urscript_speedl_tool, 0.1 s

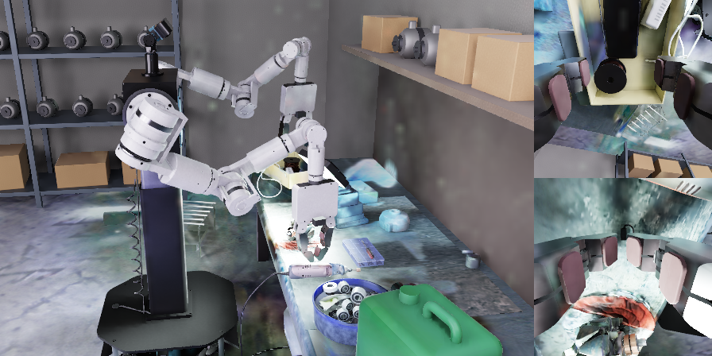R 163 899 1644, 1 100 -1, -93 0 -35, 21. L 119 678 2289, -6 99 13, -89 0 -45, 102. Camera 914, 0 34 94, 100 0 0

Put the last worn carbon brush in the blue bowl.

speedl(in_tool([0.001, 0.006, 0.006, -0.02, 0.02, 0.01]), a=5) # right
rq_move(196) # right
speedl(in_tool([0.000, 0.000, 0.000, 0.00, 0.00, 0.00]), a=5) # left
rq_move(1) # left
